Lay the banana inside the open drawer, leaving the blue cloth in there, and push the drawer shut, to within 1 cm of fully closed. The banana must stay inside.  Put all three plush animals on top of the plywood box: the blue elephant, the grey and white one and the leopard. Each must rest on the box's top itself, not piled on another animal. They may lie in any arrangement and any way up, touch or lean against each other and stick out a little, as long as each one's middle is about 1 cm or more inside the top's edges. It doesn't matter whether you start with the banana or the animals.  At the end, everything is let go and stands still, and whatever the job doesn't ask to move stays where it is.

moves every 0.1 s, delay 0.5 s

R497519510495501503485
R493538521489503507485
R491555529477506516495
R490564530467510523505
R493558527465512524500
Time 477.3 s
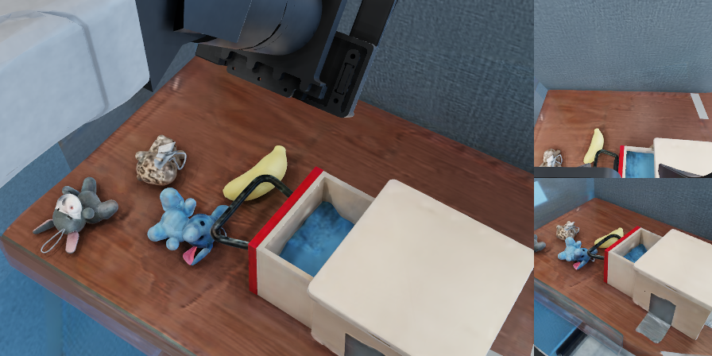C552 R505589342539564566586499449068

R494549526468513523500
R493547527471513522500
R491550529474512522500
R488551529481509518500
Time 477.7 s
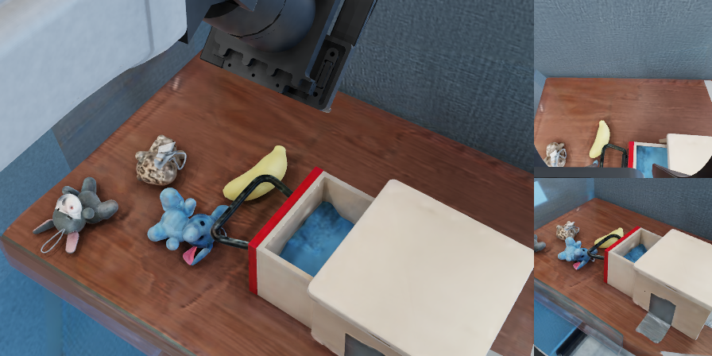C552 R502605350527586543584500446058

R485550527488506514500
R486532517494503509500
R487516508497501506500
R490507502498500504500
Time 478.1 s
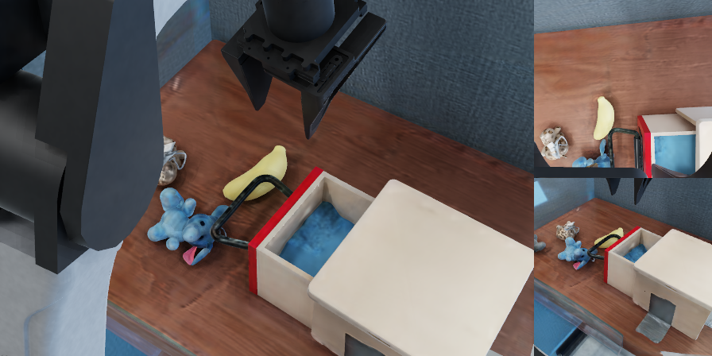C552 R502620358508599507577498436058

R492507500498500503500
R492508498497500503500
R491507497496499503500
R493507498497499503500
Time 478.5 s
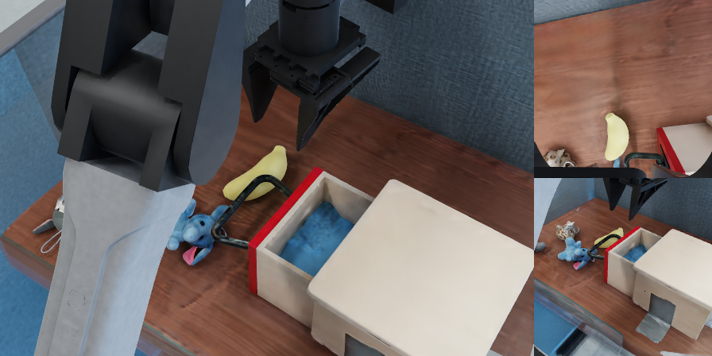C552 R500628364502600502574500433058

R495508499498499502500
R498506500
R499504498
R499503498
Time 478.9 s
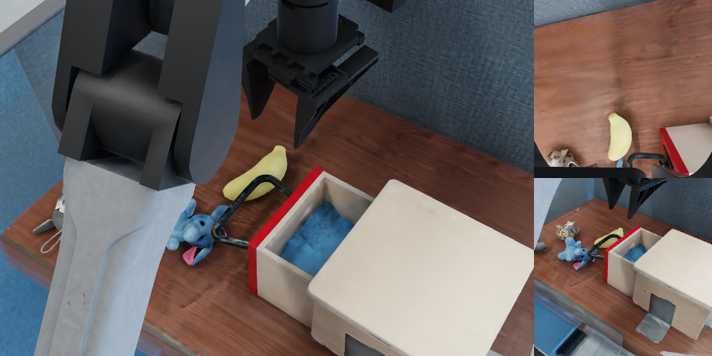C552 R500628364501600502574500433058

R500503498
R500502498
R499502498
R499502498
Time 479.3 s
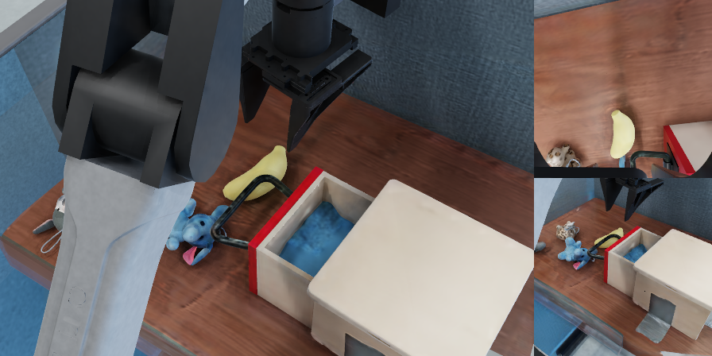C552 R498629364499600500574501433058

R500502498
R499502498
hold
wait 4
R500518500
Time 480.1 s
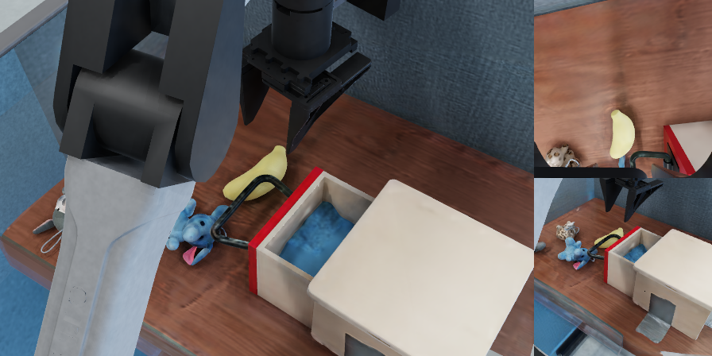C552 R498630364499600499574500433058

R499537499
R499543499
R499536499
R501524502
R501516502
R501507503
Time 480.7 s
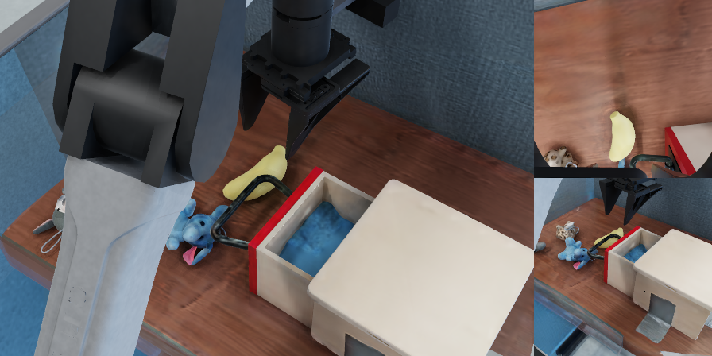C552 R498636364499600499574500433058

R502502504
R502500504
R502500504
R502500504
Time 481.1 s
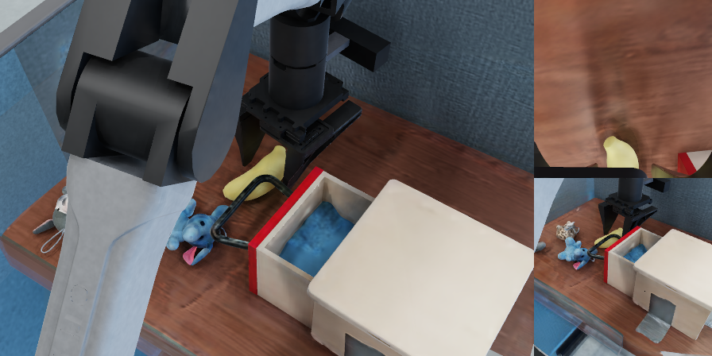C552 R497647362498600498575500433058

R502500504
R502500503
R501500502
hold
hold
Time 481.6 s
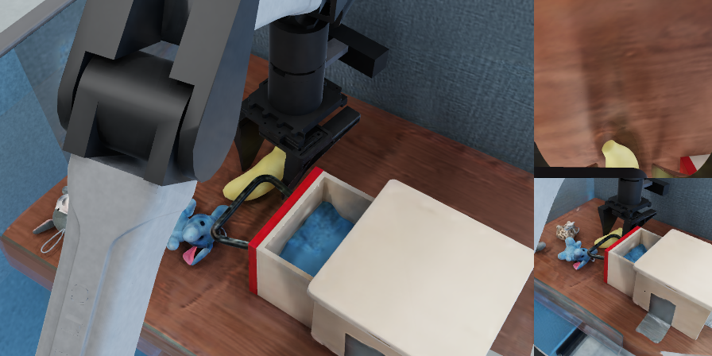C552 R497647363498600498575500433058

hold
hold
R501499500500501500495
R501499500500501500495
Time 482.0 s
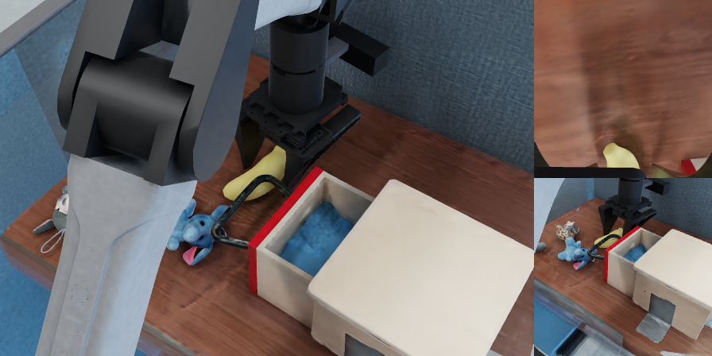C552 R497647363499600499575500433058

R501499500500500500490
R501499500500500500490
R501499500500500500490
R501499500500500500490
R501499500500500500490
R501499500500500500490
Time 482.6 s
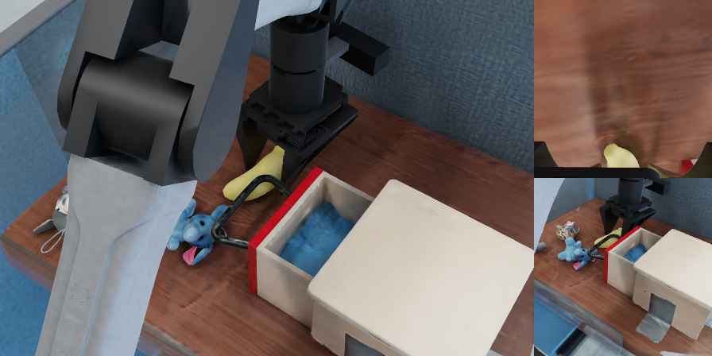C552 R497647363499600499574500433043

R501499500500500500495
R501499500500500500490
R503484512500500500495
R505469523500500500495
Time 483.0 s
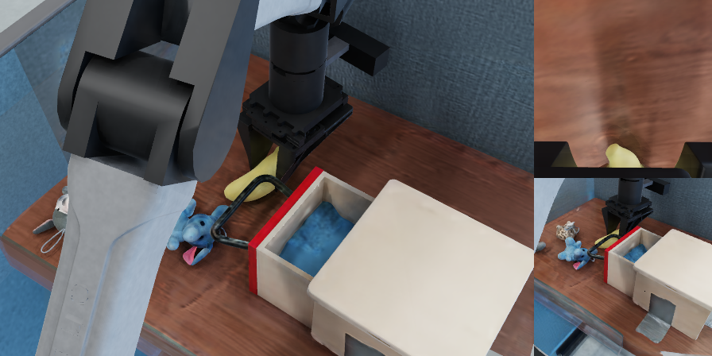C552 R497647363499600499574500433032

R506461525503500499495
R504459518505500498505
R502461503503499498500
R503464496501498498500
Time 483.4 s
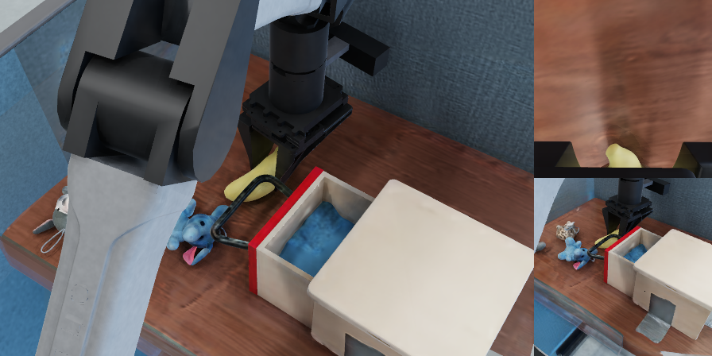C552 R497647363498600497574499433030

R512466474499495496500
R523466457499491493500
R532468438497487491500
R541465431499485487500
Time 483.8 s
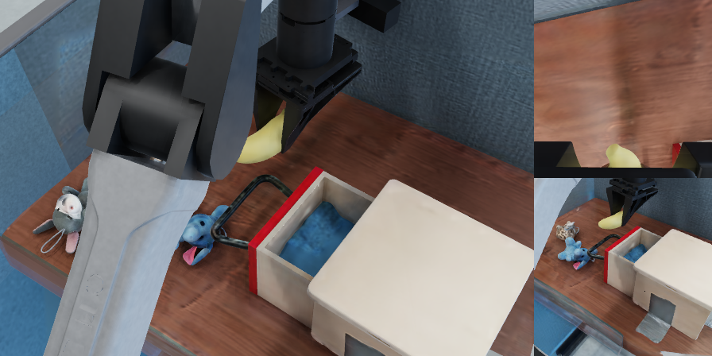C552 R499634368498600498574500433030

R535471433500487488500
R524479437499489491500
R514486459499492494500
R508490478500494496500
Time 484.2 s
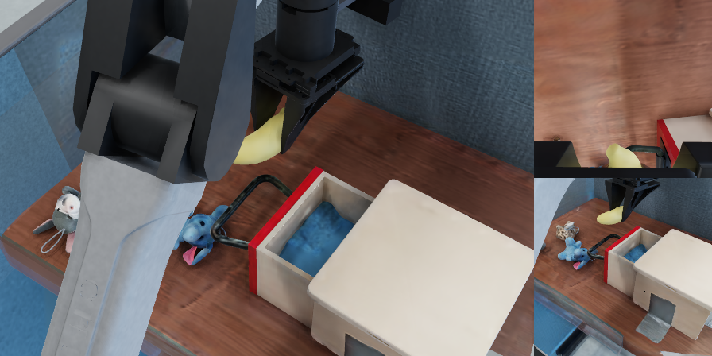C552 R501628356498600491578496437030

R505491492502495496500
R503490495502496497500
R503489496502497496500
R503488496503498496500
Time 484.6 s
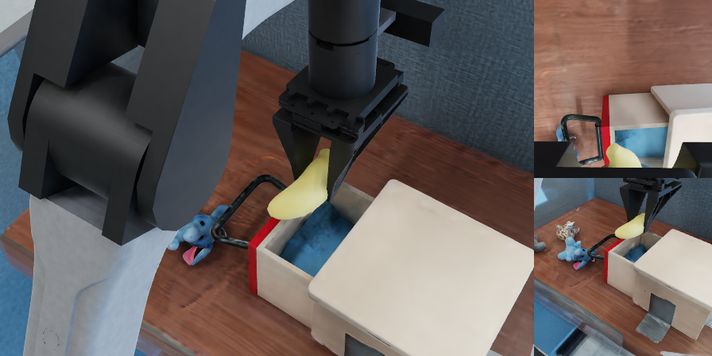C552 R510623337506599490582489444030

R503490496502499497500
R502494498
R502499498
R501501499
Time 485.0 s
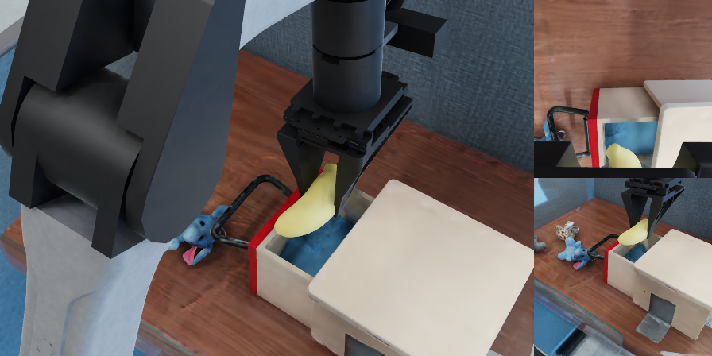C552 R510623336507599490584488446030

hold
hold
hold
hold
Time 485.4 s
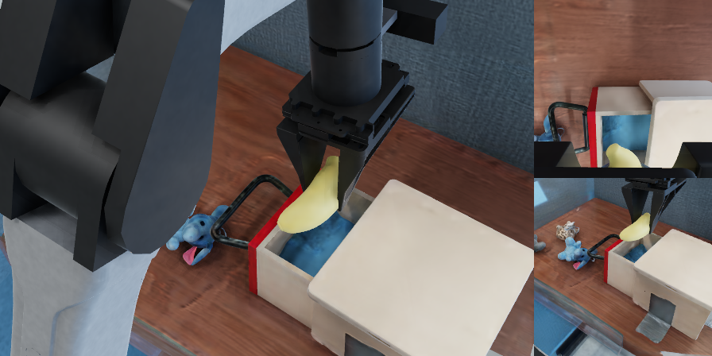C552 R511620336510599492584487447030

R502513499
R504524498500502500500
R502529497
R499527497
R498522499
R498521500
R498515500
R497510499
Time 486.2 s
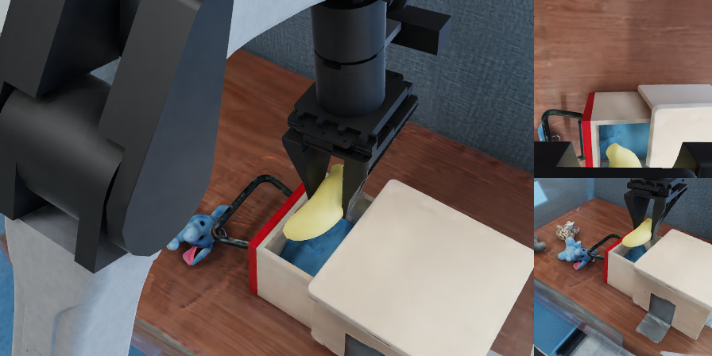C552 R512626335510599493583487446030

R498508500
R498508500
R498507500
R498507500
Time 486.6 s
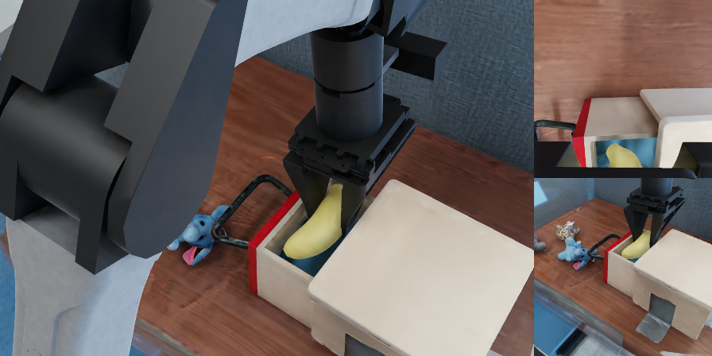C552 R512631335511599493583487446030

R498507500
R498506501
R498505500
R499504500
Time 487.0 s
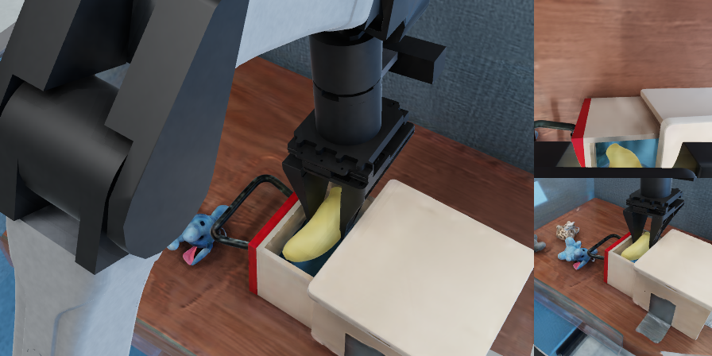C552 R512631335511599493583487446030

hold
R499502500
hold
hold
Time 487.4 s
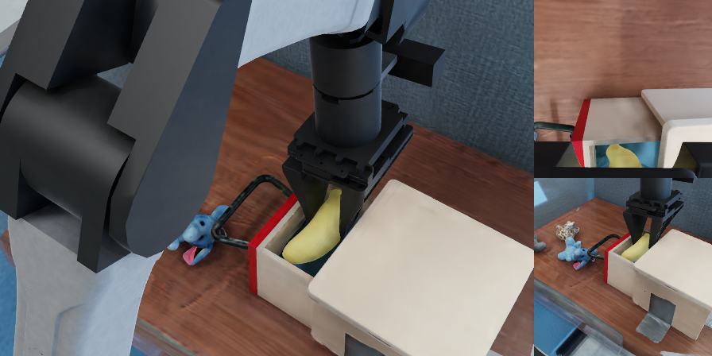C552 R512632335510599492583487446030

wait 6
R500501500499500501514
R500501500499500501506
hold
R502501499500500500495
R502496500
R502495500
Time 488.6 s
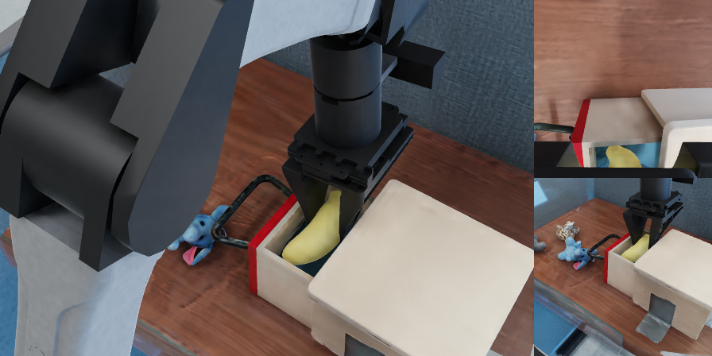C552 R511632335510599492583487446037

R502495500
R502496500
R502496500
R502496500
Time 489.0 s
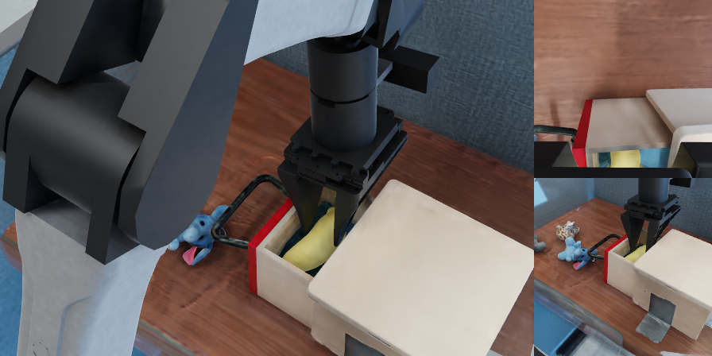C552 R511634335509599491583487446033

R502496500
R502496500
R502496499
R502496499
R502496499
R502496499
R502496499
R505477503
R508458507
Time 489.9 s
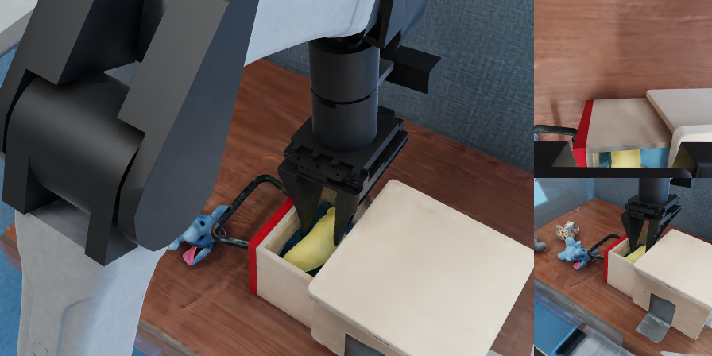C552 R511634335508599492583488445033

R505459515
R498476524504499498500
R467501530
R442514539500498503500
R436525544500498504500
R443535539499500505500
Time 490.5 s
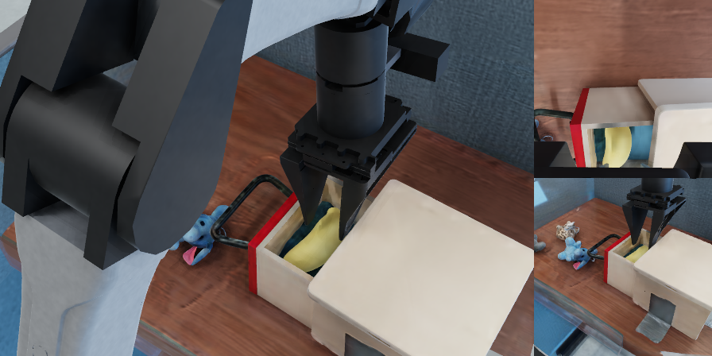C552 R513623335510599491583486445034

R469540520498503506500
R488542502496505506500
R504529487494504504500
R515516481492503501500
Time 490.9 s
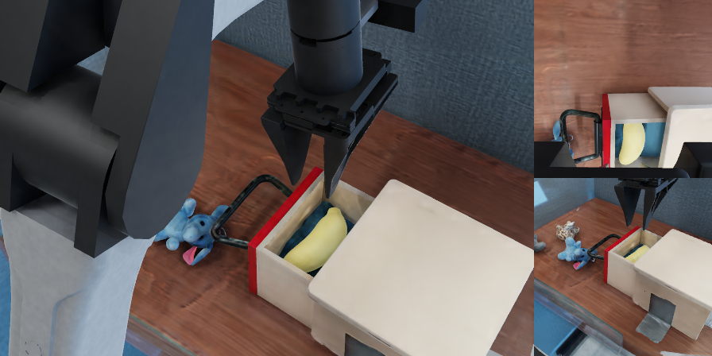C552 R502622344513599494586486450034

R520513481488502491500
R522514480482500483500
R524515478478499478500
R525517478477500476500
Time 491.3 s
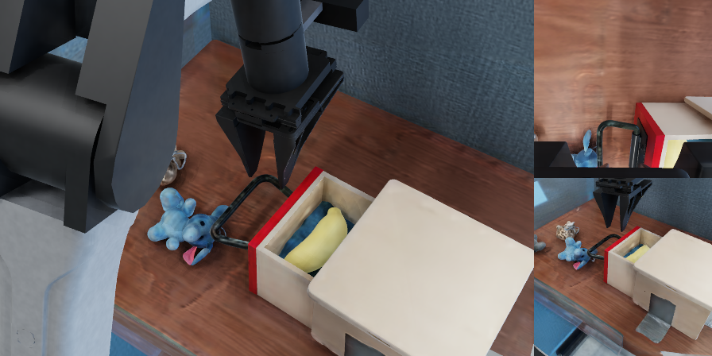C552 R499630346513599494584486448034

R526516476481500482500
R527515476485500488500
R522513480490500494500
R518511483492500497500
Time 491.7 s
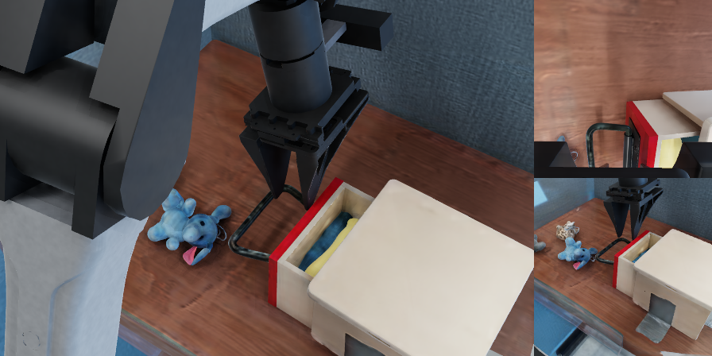C552 R506631342524596485581472448034

R509510489494499500500
R505509493494499500500
R499507497494499500500
R493506502494499500500
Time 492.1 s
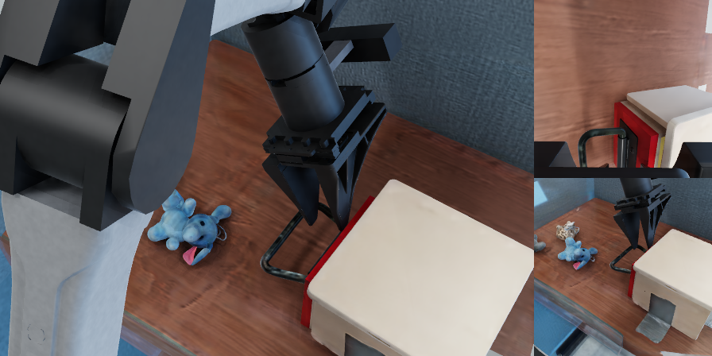C552 R514633335540588474574453453034

R493506502495499500500
R495506503495500499500
R496506502495500499500
R496506503496500499500
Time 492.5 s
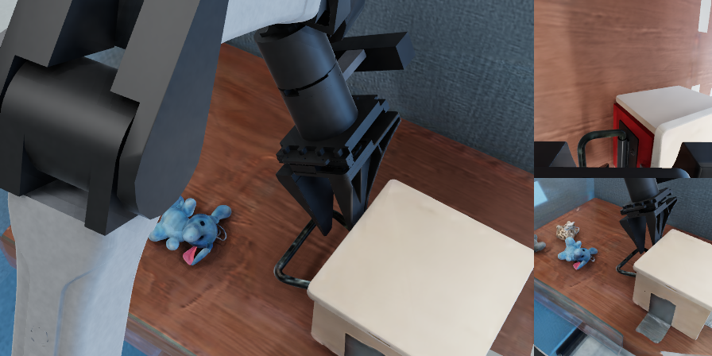C552 R515633335540588474574452453034

R496507503496500500500
R496507503496500500500
R497507504
R498506505
R498503505
R498501504
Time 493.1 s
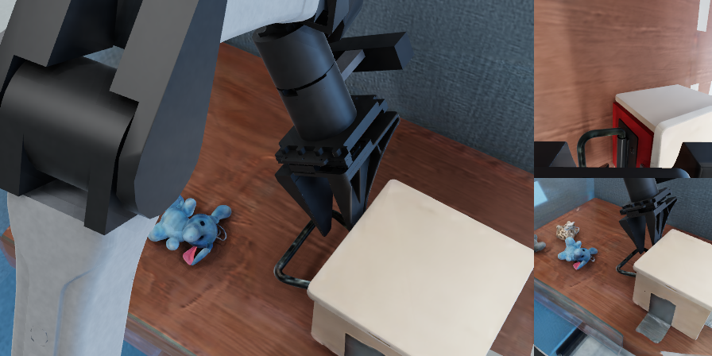C552 R515633334541587472574451454034

R497500504
R497501503
R497501502
R498501501
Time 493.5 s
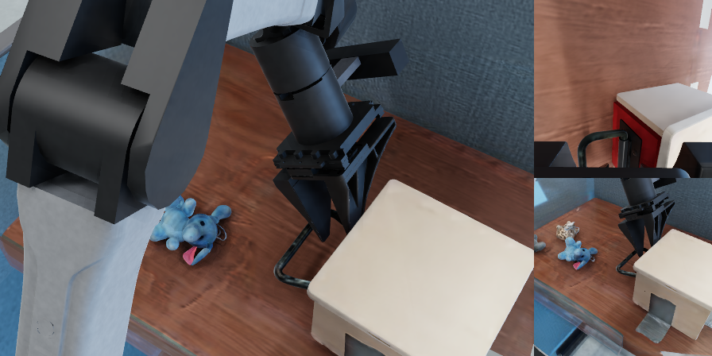C552 R515634334541586469574449456034

R498501500
R498501500
hold
hold
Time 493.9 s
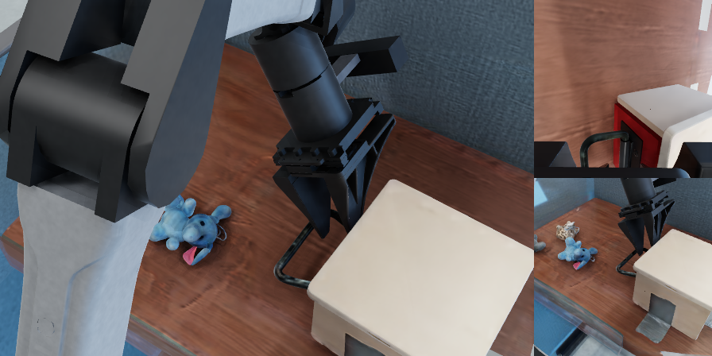C552 R515634335541586470573449456034

hold
hold
hold
R496486509500500500540
R491472519500500500540
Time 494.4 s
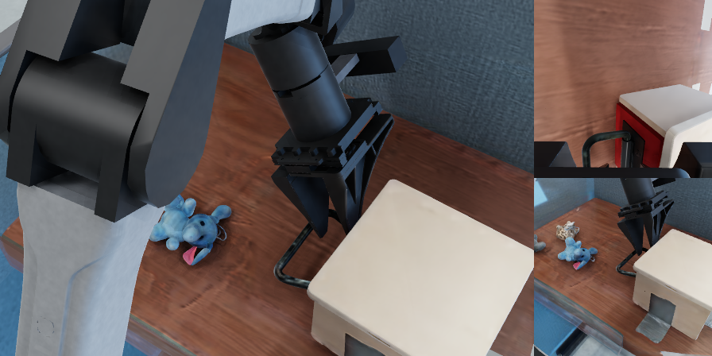C552 R514634335541586470574450455034

R474477531505501502525
R464484532508501501500
R451495534512505509500
R439501536515507517500
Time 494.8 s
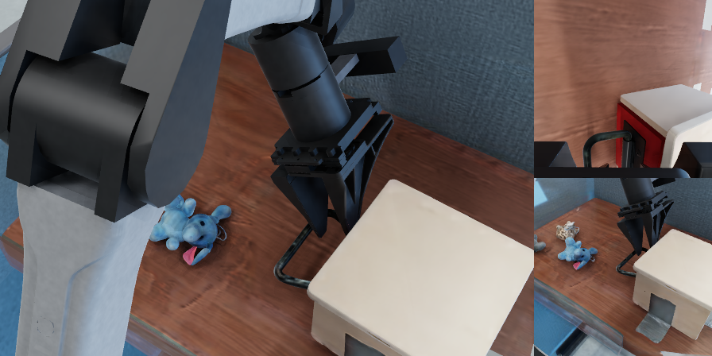C552 R512633336537587468575452456059

R439503539518509521500
R440503539518509523500
R439502540517508522500
R438502542516508521500
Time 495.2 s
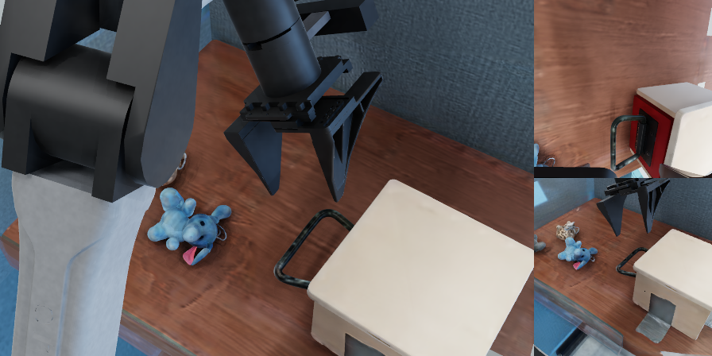C552 R502627345535590474578457455074

R444502540512506516500
R450502536508505512500
R469502523505504507500
R484501511502504503500
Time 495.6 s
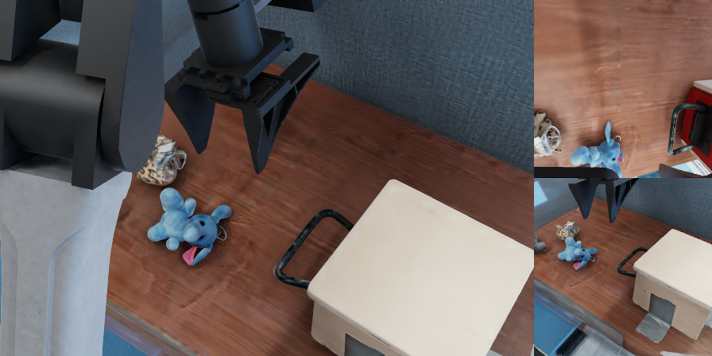C552 R484627355514598488581481444074

R496500505501503501500
R501500504
R502501503
R502502502
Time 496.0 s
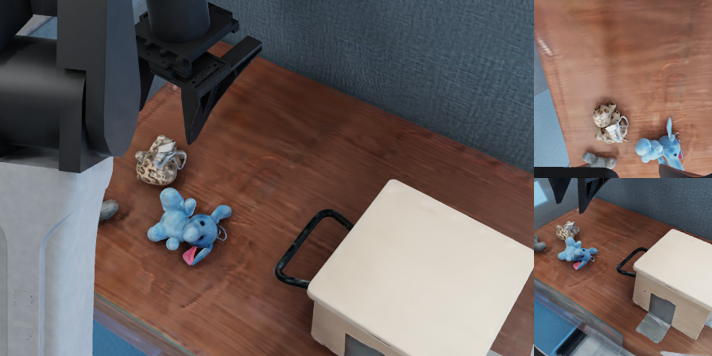C552 R467627366500600498580498440074

R502501502
R501501501
R501500501
hold
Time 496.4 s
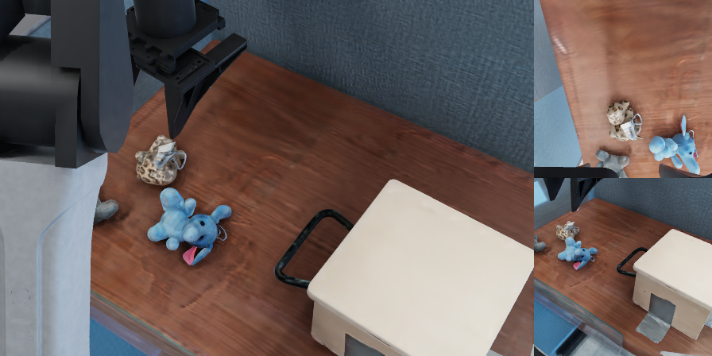C552 R466627367499600498579500439074

hold
R501522500500497500500
R502544500500493500500
R501556493497493500500
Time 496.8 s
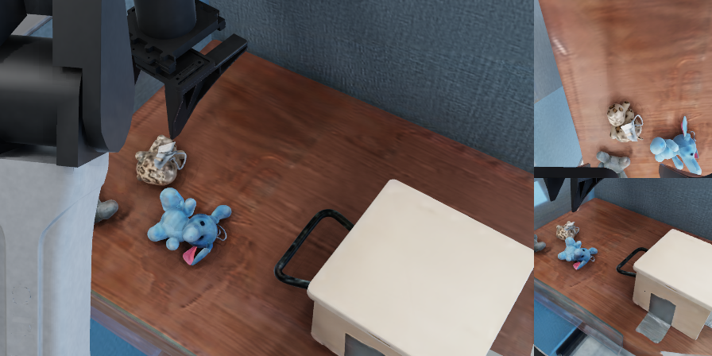C552 R466627367499600498579499439074

R500556485494493501500
R499541486495495501500
R499526487495496501500
R499513489497496500500
R500508492498497500500
R500507490497497500500
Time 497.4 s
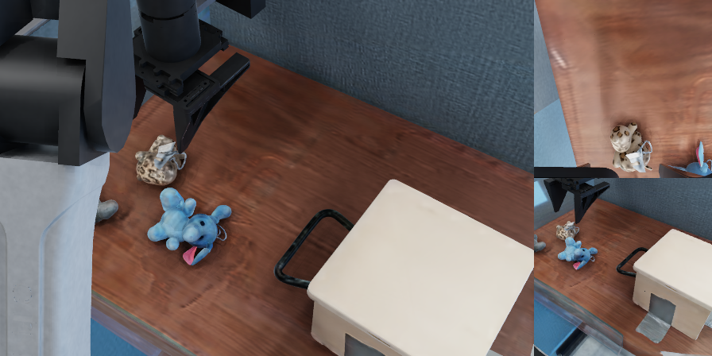C552 R467643370500600502581501442074

R500506491497498500500
R500505491497498500500
R500505491497498500500
R500505492498498500500
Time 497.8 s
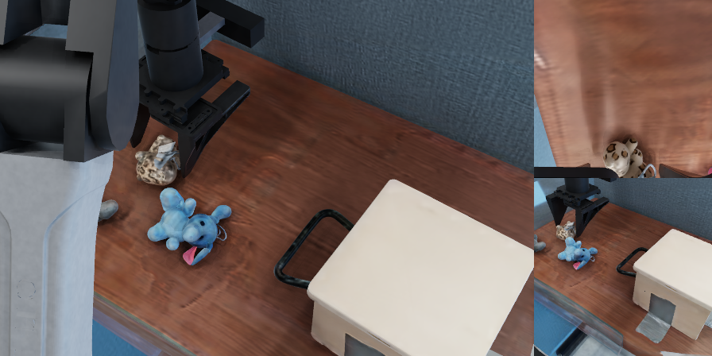C552 R467646369499600501582501442074

R500503495
hold
R501498501
R501498501
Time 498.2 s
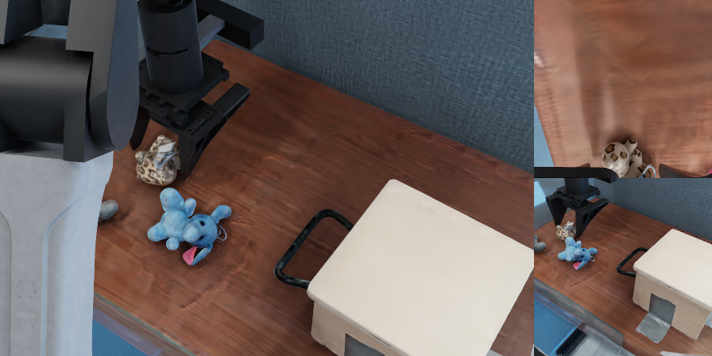C552 R467647368499600500582500443074

R501498501
R500498501
R500497501
R500498501
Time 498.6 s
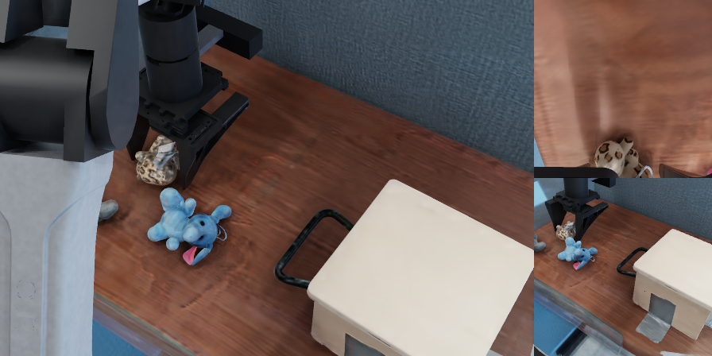C552 R466648367499600498583500444074

R501498501
R501497501
R500498501
R500498501500500500495
R500498501500500500495
R500497501500500500490
R500497501500500500490
R500497501500500500490
R500497502501500500490
R501497503501500500490
R501497502501500500490
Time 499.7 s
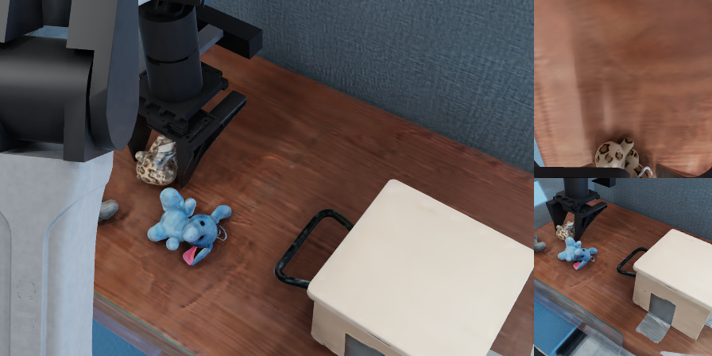C552 R466648367499600498583500444059

R500497503501500500495
R500498502501500500490
R504471503501500500495
R508445504500500500495
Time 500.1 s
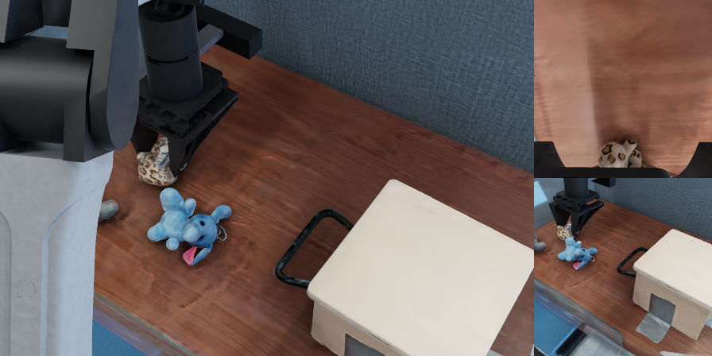C552 R466648367499600498583500444045

R528433490503500499495
R547437474506500499505
R562454451
R565469442
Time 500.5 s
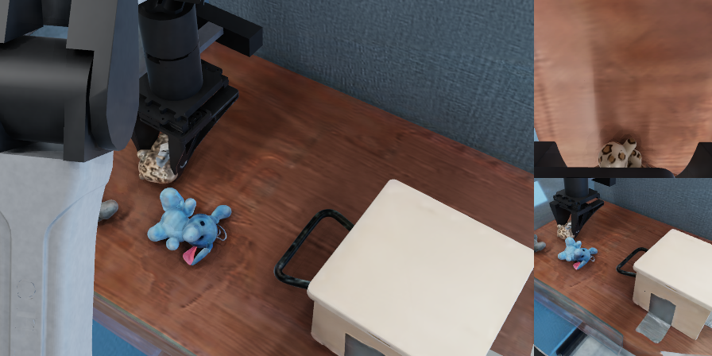C552 R466643366499600495583498444042

R561485435498497501500
R557494434496495501500
R556497433496494501500
R555497432497494501500
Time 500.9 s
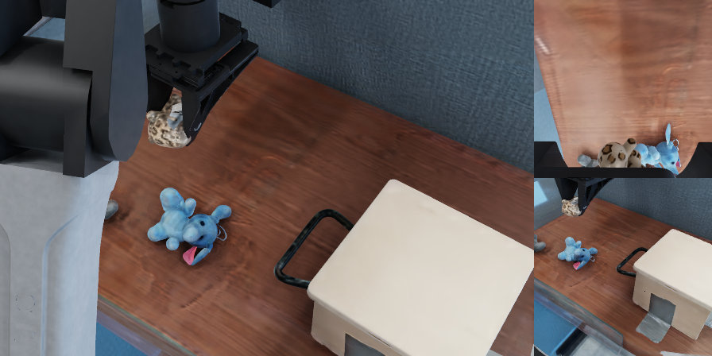C552 R479624361500600501581501442042

R554499430498493502500
R552501430498493502500
R550504431498493502500
R549506433498492502500
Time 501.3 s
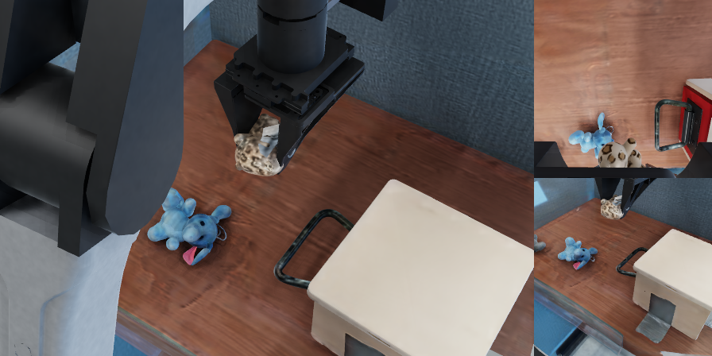C552 R501618342500600502580501440042

R538508446498492502500
R530511460498492503500
R516516480498493503500
R507521493498494503500
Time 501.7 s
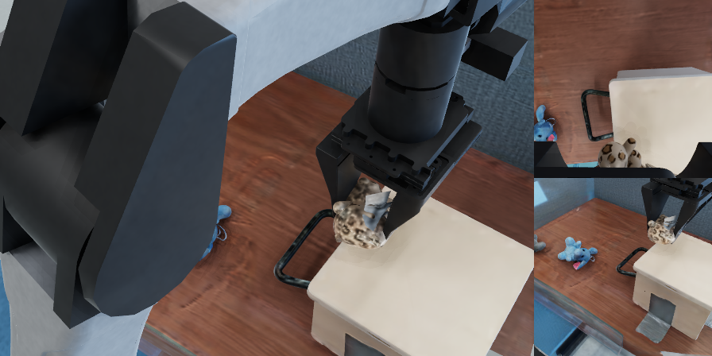C552 R522616320501600502579501439042

R501520498498496503500
R498519498498498504500
R495518497497499506500
R495517498498500505500
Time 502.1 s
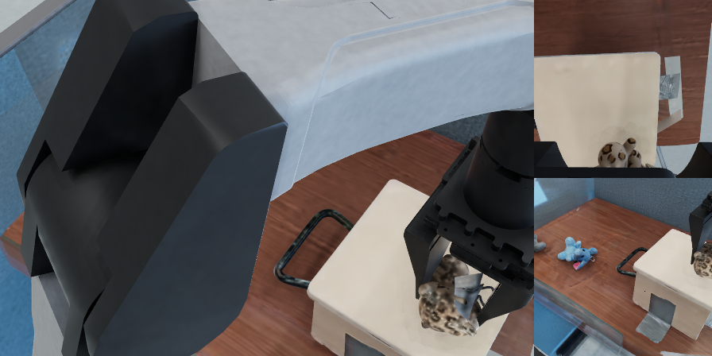C552 R533617305501600501581500442042

R496517498498500505500
R495517498498500505500
R496514498498500505500
R498509498498500503500
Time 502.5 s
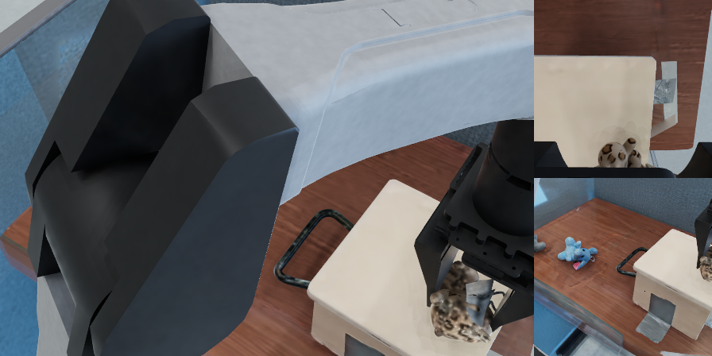C552 R535617306502600502583499444042

R499504499
hold
hold
hold
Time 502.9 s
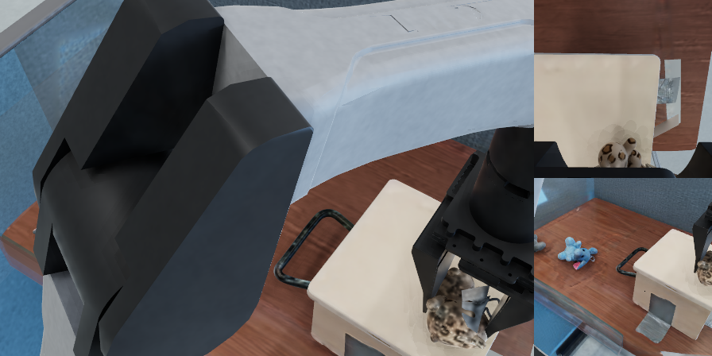C552 R534621305498600500583501444042

hold
R501499500500500500528
R501499500500500500528
R501499500500500500517
